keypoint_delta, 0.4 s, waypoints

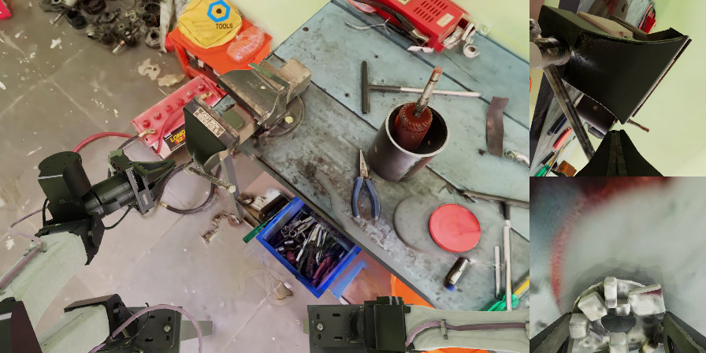R 605 794 -25, -2 100 -1, -20 -1 -98, 57. L -189 666 279, 73 32 61, -10 -83 55, 0. Camera 816, -1 93 36, 100 1 0

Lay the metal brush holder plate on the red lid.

R473440540506499460522501540 L499499502502502497502502496
